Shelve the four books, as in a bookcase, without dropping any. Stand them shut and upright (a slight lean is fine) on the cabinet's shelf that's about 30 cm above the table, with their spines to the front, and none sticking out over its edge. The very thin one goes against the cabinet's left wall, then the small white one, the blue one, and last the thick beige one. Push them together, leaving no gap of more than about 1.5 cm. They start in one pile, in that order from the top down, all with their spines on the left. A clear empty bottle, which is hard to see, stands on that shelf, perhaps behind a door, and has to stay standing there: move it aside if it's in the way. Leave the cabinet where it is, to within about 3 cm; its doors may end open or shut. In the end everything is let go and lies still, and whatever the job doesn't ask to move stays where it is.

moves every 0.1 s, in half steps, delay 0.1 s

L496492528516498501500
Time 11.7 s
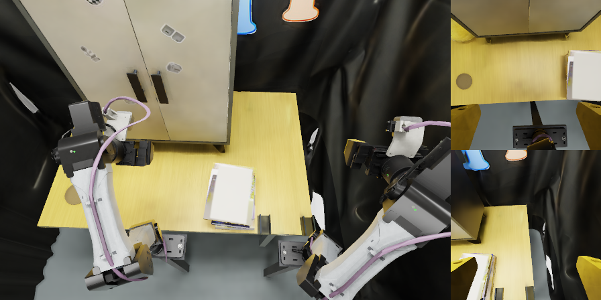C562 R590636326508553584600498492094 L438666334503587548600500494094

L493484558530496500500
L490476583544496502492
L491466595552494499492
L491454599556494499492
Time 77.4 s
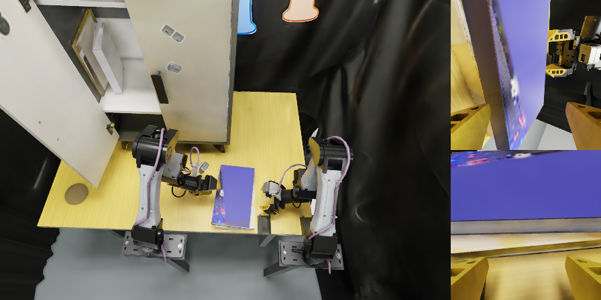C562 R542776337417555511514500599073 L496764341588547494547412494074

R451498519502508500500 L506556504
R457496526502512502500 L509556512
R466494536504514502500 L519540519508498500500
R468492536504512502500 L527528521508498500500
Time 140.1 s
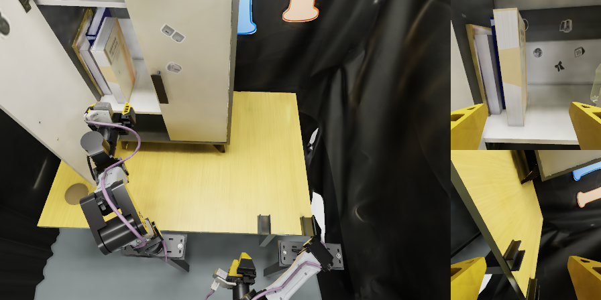C562 R517761278500520598529406519078 L414676383499489599600501501080

done
